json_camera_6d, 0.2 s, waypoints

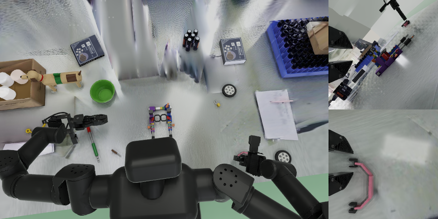R 423 271 1135, 5 14 99, 98 18 -7, 36. L -319 51 1120, 96 -13 26, -29 -49 82, 24. Camera 1224, -1 -30 -96
{"right": {"position": [0.423, 0.271, 1.135], "rotation": [0.189, -0.974, 0.126, 0.981, 0.181, -0.074], "gripper": 0.036}, "left": {"position": [-0.319, 0.051, 1.120], "rotation": [-0.024, 0.865, 0.501, -0.289, -0.486, 0.825], "gripper": 0.024}}

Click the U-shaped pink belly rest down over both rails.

{"right": {"position": [0.418, 0.279, 1.159], "rotation": [0.187, -0.976, 0.108, 0.981, 0.179, -0.079], "gripper": 0.037}, "left": {"position": [-0.319, 0.051, 1.120], "rotation": [-0.024, 0.865, 0.502, -0.290, -0.486, 0.824], "gripper": 0.023}}
